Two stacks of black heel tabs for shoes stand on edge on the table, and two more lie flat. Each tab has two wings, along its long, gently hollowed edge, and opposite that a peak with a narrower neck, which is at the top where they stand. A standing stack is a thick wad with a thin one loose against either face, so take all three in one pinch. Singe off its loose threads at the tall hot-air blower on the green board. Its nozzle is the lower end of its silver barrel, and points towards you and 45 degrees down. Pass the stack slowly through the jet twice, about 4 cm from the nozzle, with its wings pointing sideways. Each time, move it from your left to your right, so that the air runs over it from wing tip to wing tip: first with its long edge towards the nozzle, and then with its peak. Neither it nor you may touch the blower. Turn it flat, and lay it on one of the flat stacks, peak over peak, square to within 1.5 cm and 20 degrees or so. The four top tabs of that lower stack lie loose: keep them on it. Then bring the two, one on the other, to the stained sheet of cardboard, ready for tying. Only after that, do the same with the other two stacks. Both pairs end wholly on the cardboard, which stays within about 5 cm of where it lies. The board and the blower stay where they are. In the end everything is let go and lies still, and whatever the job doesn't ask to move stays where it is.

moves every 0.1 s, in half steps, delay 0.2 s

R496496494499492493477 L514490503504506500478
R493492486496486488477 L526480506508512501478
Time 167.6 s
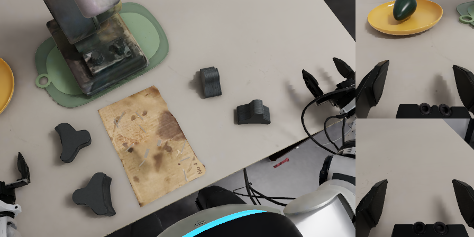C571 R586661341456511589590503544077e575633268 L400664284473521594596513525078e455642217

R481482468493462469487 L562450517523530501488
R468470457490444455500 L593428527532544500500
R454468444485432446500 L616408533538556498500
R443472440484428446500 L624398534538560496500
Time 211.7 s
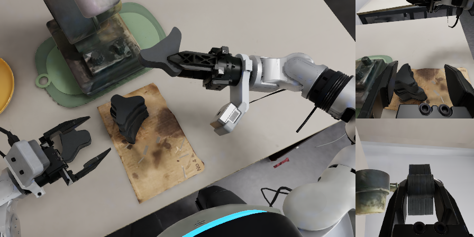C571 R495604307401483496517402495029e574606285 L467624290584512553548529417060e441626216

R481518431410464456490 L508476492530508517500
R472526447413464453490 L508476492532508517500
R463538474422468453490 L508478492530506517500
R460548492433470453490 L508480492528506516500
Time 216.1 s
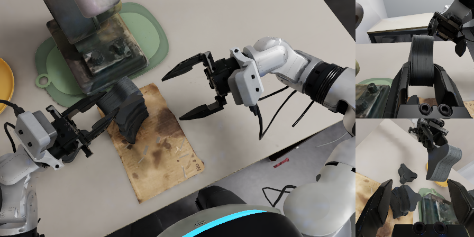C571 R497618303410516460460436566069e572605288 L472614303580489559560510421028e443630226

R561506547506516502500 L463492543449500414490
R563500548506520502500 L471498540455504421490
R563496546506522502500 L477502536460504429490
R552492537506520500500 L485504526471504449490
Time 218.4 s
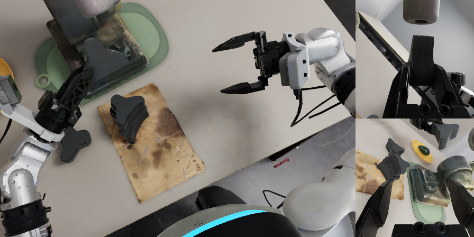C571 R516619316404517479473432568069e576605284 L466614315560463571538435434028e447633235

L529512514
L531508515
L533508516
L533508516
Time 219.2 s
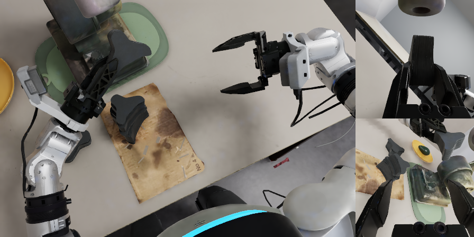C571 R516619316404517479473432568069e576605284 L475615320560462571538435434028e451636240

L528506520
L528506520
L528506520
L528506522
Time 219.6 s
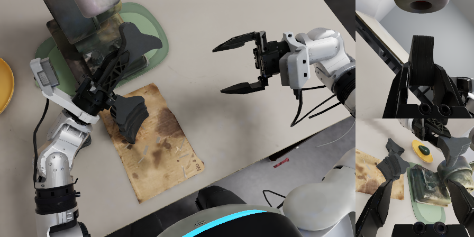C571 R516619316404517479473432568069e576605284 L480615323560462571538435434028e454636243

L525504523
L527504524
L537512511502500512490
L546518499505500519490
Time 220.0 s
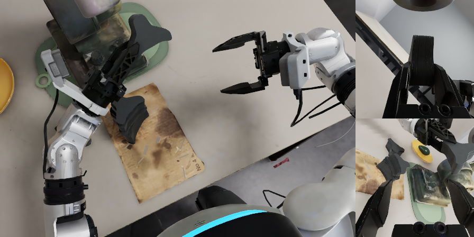C571 R516619316404517479473432568069e576605284 L484614327560462571538435434028e456636246

L554534468518496546490
L559550442529492566490
L541556426539486583490
L525548424546484588490
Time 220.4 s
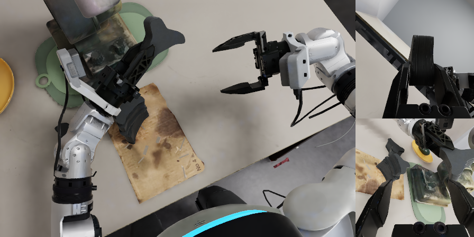C571 R516619316404517479473432568069e576605284 L490619323565470570552450431028e456638243

L497544428548480589490
L481542431548478589490
L459540438546478588490
L449538440543478589490
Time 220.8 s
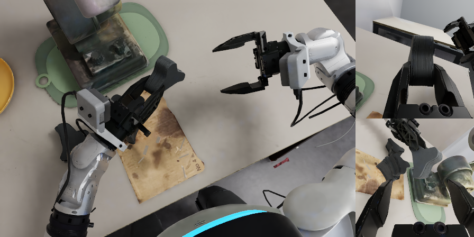C571 R516619316404517479473432568069e576605284 L488626310568488573573503432028e451638229

L430536445541478590490
L420532447540476592490
L407530453535478593490
L398532454533478594490
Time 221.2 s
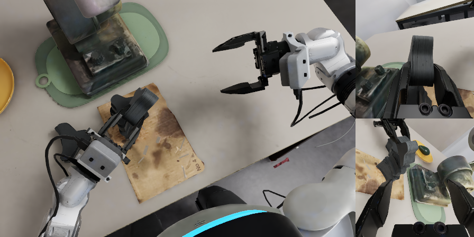C571 R516619316404517479473432568069e576605284 L476632300559506581565555448028e446632214

L385534459526480595490e499462445
L376536460521480595490e503468456
L377534469515480589490
L382536471509482582490
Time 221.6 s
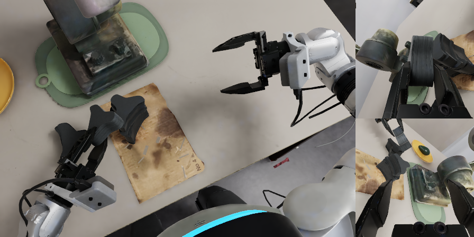C571 R516619316404517479473432568069e576605284 L459636291541520589528590467028e445626204

L413530481505486556490
L436530487500490537490
L466520493497494518490
L481512494496496509490
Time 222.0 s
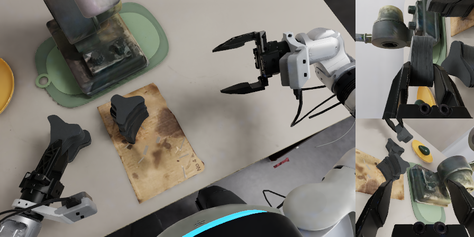C571 R516619316404517479473432568069e576605284 L444640288525527593496596473028e445623202

L489506495
L492506494
L492508494
L492506494
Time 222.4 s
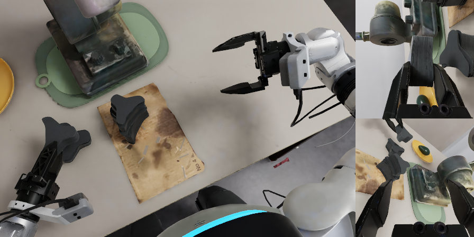C571 R516619316404517479473432568069e576605284 L443641288524529593493596472028e444623202

L493506497
L494504498
L496502498
hold
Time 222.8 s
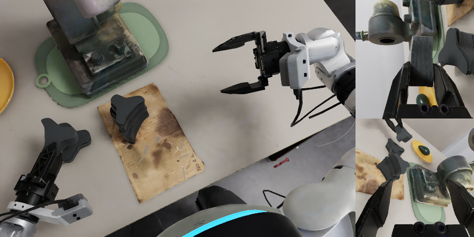C571 R516619316404517479473432568069e576605284 L443641287523530593492596471028e444623202

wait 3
L501510507
L503518514500502500490
L506528522
L509538521499504497490
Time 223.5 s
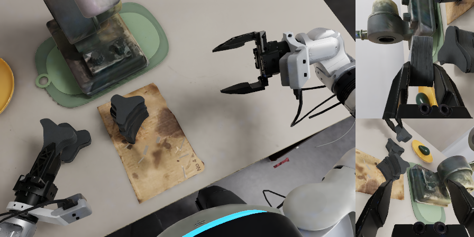C571 R516619316404517479473432568069e576605284 L442642288522529593492596472028e444624203

L509540515
L508538508
L508526501
L508512501
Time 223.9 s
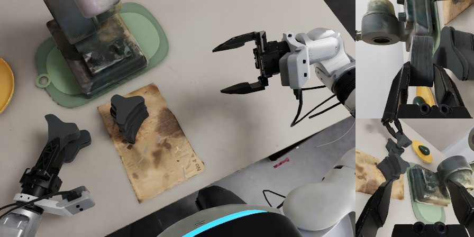C571 R516619316404517479473432568069e576605284 L442648291523529593492596472028e444627206

L508502501500504500514
L509498504
L509496504500504500506
L507496503
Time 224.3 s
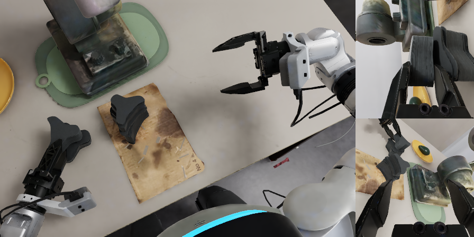C571 R516619316404517479473432568069e576605284 L442649291523530593492595471039e445627207

L508492506496502500504
L508490508488502502505
L506488507484502502509
L503486503481500503507
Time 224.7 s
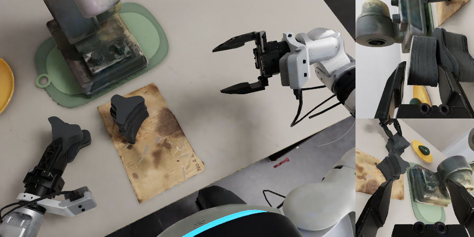C571 R516619316404517479473432568069e576605284 L443649292524533591491594468041e444626207

L503490499480500502508
L502490496479500504505
L500494489483500504505
L500494485487500501500
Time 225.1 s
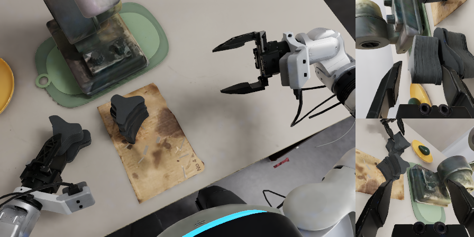C571 R516619316404517479473432568069e576605284 L443648292523545586488589456051e442623206

L498496480494500500500
L497496477
L494496472
L496492468
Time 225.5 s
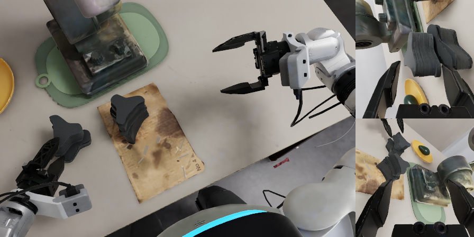C571 R516619316404517479473432568069e576605284 L442648288521551583488586450053e442619204

L495494470498496488500
L493494475496490479500
L492502482490476455500
L489512485483466437500
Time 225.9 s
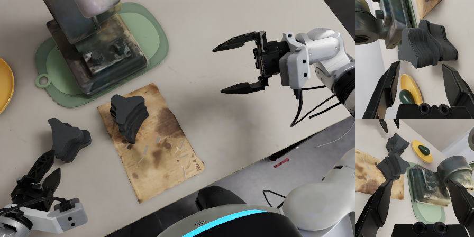C571 R516619316404517479473432568069e576605284 L440648282522551583494586449053e443617200

L489518491480456423500
L490528492476454417500
L495532491475454414500
L499532493475454414500
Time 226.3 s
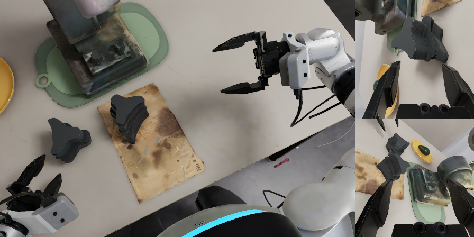C571 R516619316404517479473432568069e576605284 L436651280523551583539574445053e444617199

L500532496475454414500
L502532494473456413500
L504530495476462421500
L507526494477468430500
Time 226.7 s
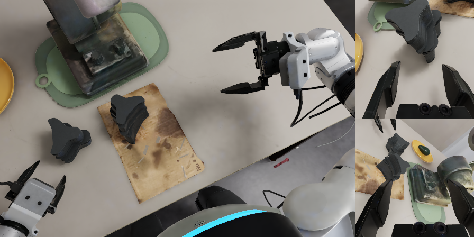C571 R516619316404517479473432568069e576605284 L434657279524551583582535455053e445619199

L507520494484478450500
L507516494487486464500
L505508498494494482500
L504504500498498490500
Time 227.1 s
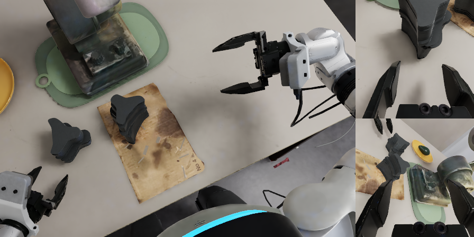C571 R516619316404517479473432568069e576605284 L433661277527551582595502468053e444620199

L504502500
L506502500
L506502500
L506502500
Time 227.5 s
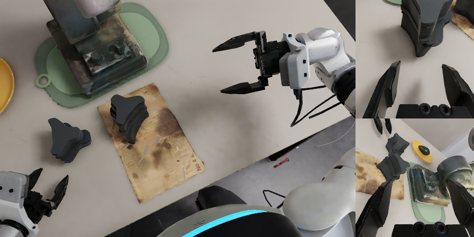C571 R516619316404517479473432568069e576605284 L433662277527551581595498469053e444620199

L504500502
L504500502
hold
hold
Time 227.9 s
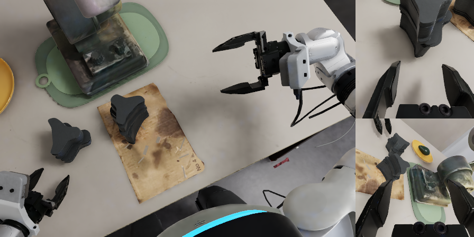C571 R516619316404517479473432568069e576605284 L434662277528551581595498469053e444621200

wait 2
L505510513
L508518527
L512532540
L515542543495502502500
L514542538
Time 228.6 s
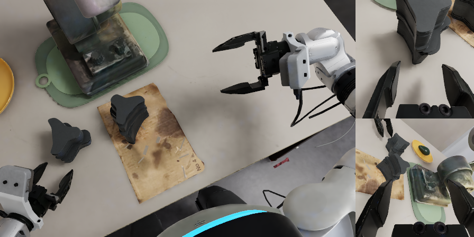C571 R516619316404517479473432568069e576605284 L436663283529549582595498468053e444624203

L509538530
L503526514496500500460
L500514504497498501460
L499506497499500502460
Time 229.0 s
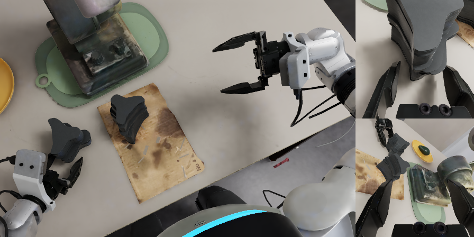C571 R516619316404517479473432568069e576605284 L438669289530550581594497467040e444628209

L503504497497500501473
L503504497498500499474
L503504497498500499474
L502504496498502499475
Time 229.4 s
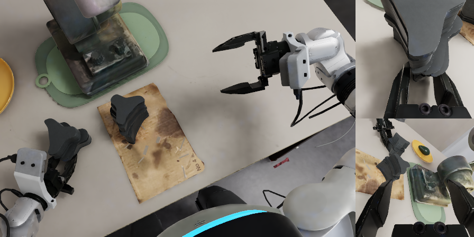C571 R516619316404517479473432568069e576605284 L438669289529550582595498468026e445629209

L504494495
L504484495498504499490
L522468479498520499490
L535456467501536498490
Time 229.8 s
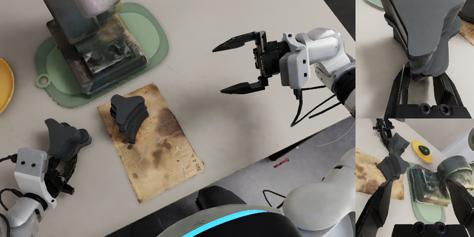C571 R516619316404517479473432568069e576605284 L438668289530551580594498466026e444627209

L563454457504558500490
L587456458511572500490
L608468464510574502490
L618478471506568500490
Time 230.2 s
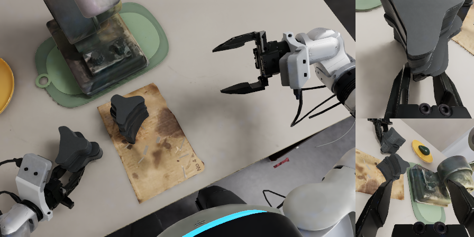C571 R516619316404517479473432568069e576605284 L449664281553552567580495440026e442623207

L622478494504552502490
L620476513504538502490
L606488526502518501490
L588500532500506500490
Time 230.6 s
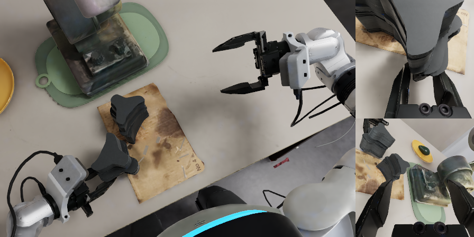C571 R516619316404517479473432568069e576605284 L470660280573551546555497417026e442624210

L551516523
L526526515
L506532507
L501528507
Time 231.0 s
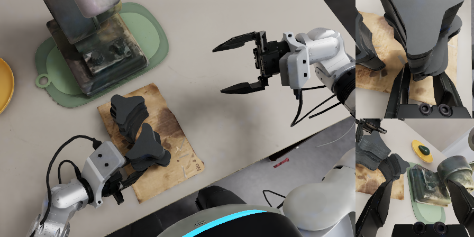C571 R516619316404517479473432568069e576605284 L482662284574552543553495415026e443628215

L501518507506500500490
L502516505
L502506505
L502500505
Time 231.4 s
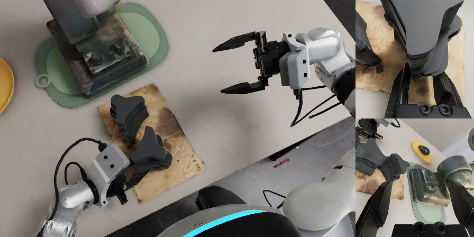C571 R516619316404517479473432568069e576605284 L482668284573552544553496416026e444631215

L500498504
L502496505
L503496503
L503496503
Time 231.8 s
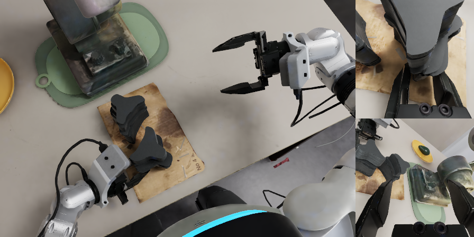C571 R516619316404517479473432568069e576605284 L482668284574551544553497415026e445631215

L503496503
L501496503
L501496503
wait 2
L502498501503500499521
L502498501503500499522
L500498500500500500517
L496504498
L496504498
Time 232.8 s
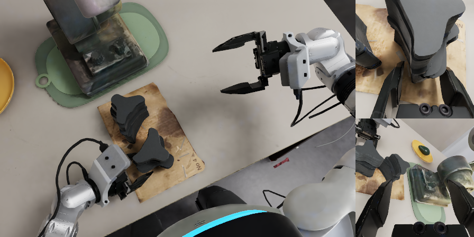C571 R516619316404517479473432568069e576605284 L482667285574550545553498415045e445631215

hold
hold
L486492492500500500512
L475482483500500500512
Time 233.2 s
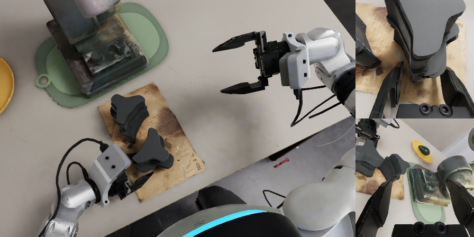C571 R516619316404517479473432568069e576605284 L482667285574551544553497415048e444630214

L459464472503500499506
L457448469
L463422474
L474398485
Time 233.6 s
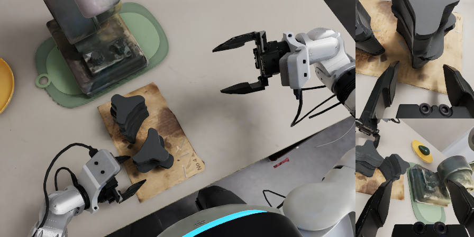C571 R516619316404517479473432568069e576605284 L474663279573552544554497416056e442624211

L486410492
L492436494
L496464498
L497482501
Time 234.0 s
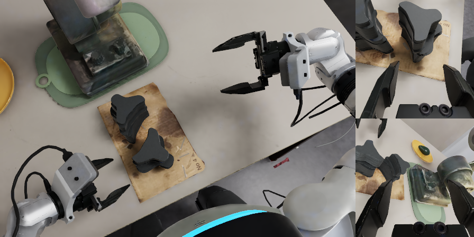C571 R516619316404517479473432568069e576605284 L471650277573551545553498415056e439616207

L499494502
hold
hold
hold
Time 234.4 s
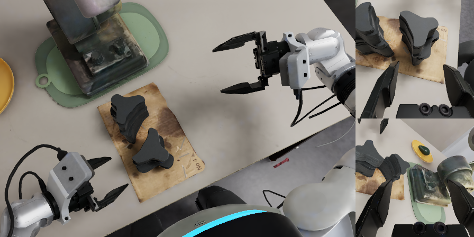C571 R516619316404517479473432568069e576605284 L471648277574550545553498415056e439614207

hold
hold
hold
hold
hold
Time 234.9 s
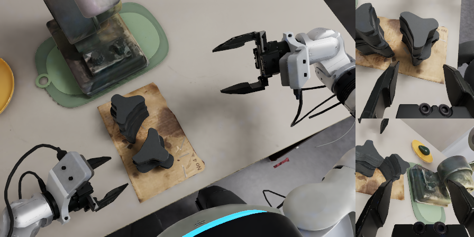C571 R516619316404517479473432568069e576605284 L471648277574550545553498415056e439614207

hold
hold
hold
hold
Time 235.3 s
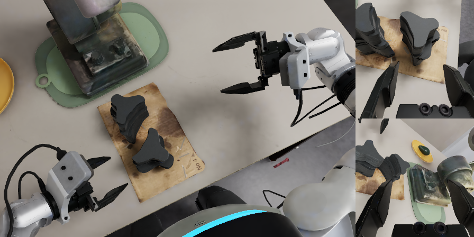C571 R516619316404517479473432568069e576605284 L471648277574550545553498415056e439614207

hold
hold
hold
hold
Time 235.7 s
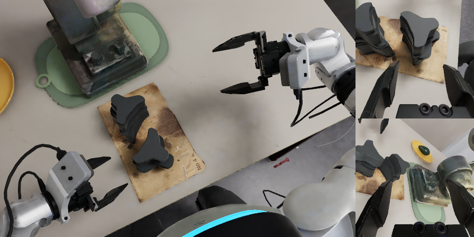C571 R516619316404517479473432568069e576605284 L471648277574550545553498415056e439614207

hold
hold
hold
hold
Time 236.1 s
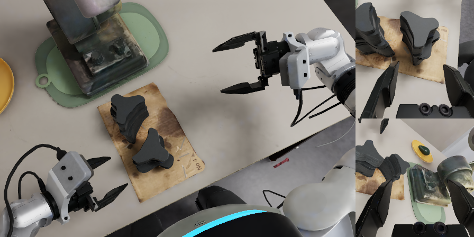C571 R516619316404517479473432568069e576605284 L471648277574550545553498415056e439614207

done
